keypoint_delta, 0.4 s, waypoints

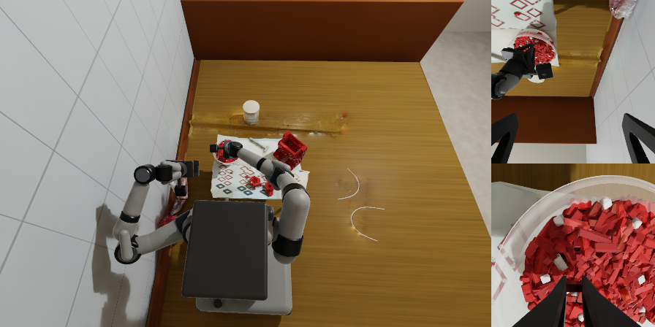R -128 1263 704, -25 95 16, -1 -16 99, 13. L -273 964 483, 2 83 55, -100 1 2, 89. Camera 1315, -2 89 46, 100 2 0

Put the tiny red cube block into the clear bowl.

R498501501499502486499497515 L500500500504500500496500500
